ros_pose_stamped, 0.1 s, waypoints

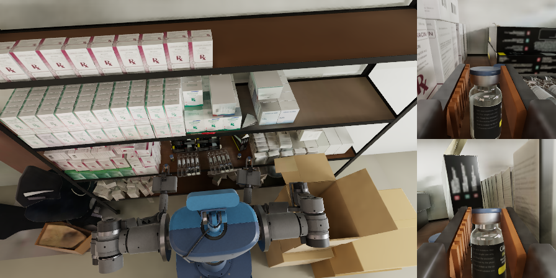R 453 -264 75, 95 -19 23, -17 -98 -11, 20. L 453 244 73, 100 -5 4, -5 -100 1, 20. Camera -175 25 1278, 56 -4 -83, -9 -100 -1
right_pose: {position: {x: 0.4525, y: -0.2640, z: 0.0749}, orientation: {x: 0.615, y: -0.097, z: 0.782, w: 0.034}}
right_gripper: {position: 0.0199}
left_pose: {position: {x: 0.4534, y: 0.2439, z: 0.0730}, orientation: {x: 0.692, y: -0.014, z: 0.721, w: 0.024}}
left_gripper: {position: 0.0201}

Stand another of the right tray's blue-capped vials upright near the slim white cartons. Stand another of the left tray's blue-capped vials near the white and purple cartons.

right_pose: {position: {x: 0.4519, y: -0.2639, z: 0.0678}, orientation: {x: 0.572, y: -0.079, z: 0.815, w: 0.043}}
right_gripper: {position: 0.0147}
left_pose: {position: {x: 0.4520, y: 0.2502, z: 0.0675}, orientation: {x: 0.651, y: -0.027, z: 0.758, w: 0.030}}
left_gripper: {position: 0.0138}
